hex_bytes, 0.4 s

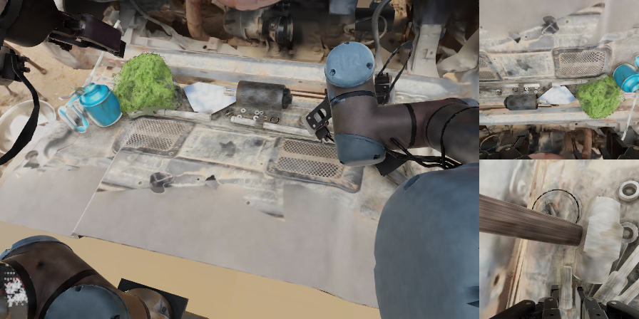R 166 725 464, 14 95 26, -6 27 -96, 21. L -263 342 383, 14 88 44, -95 0 30, 87. Camera 787, -12 88 46, 99 13 0

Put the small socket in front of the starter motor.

7F77FE82B800800800C2B80080080080080080000E
